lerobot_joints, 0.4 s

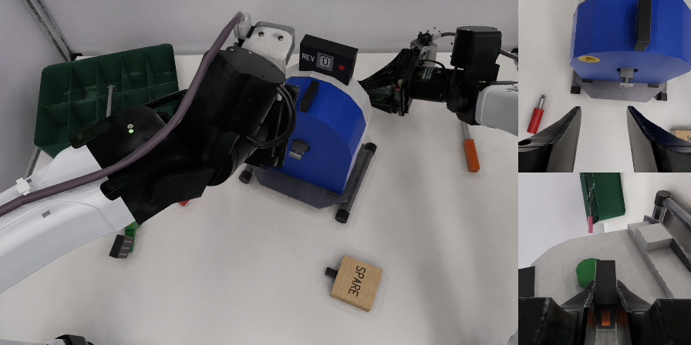R joints 2 124 83 8 -61 61, 486 -126 154, 39 88 -26, -10 -24 -97, 16. L joints -49 86 81 -34 -25 -18, 316 34 270, 79 -27 -55, -33 -95 0, 41. Camera -3 6 703, 50 7 -86, 4 -100 -5
{"right_j1.pos": 2.0, "right_j2.pos": 124.1, "right_j3.pos": 83.0, "right_j4.pos": 8.5, "right_j5.pos": -60.6, "right_j6.pos": 61.3, "right_grip.pos": 19, "left_j1.pos": -49.5, "left_j2.pos": 86.2, "left_j3.pos": 81.3, "left_j4.pos": -33.7, "left_j5.pos": -25.0, "left_j6.pos": -18.1, "left_grip.pos": 48}

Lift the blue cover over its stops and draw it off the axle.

{"right_j1.pos": 2.0, "right_j2.pos": 124.1, "right_j3.pos": 83.0, "right_j4.pos": 8.5, "right_j5.pos": -60.6, "right_j6.pos": 61.3, "right_grip.pos": 4, "left_j1.pos": -49.6, "left_j2.pos": 89.7, "left_j3.pos": 81.4, "left_j4.pos": -18.3, "left_j5.pos": -24.8, "left_j6.pos": -12.0, "left_grip.pos": 47}
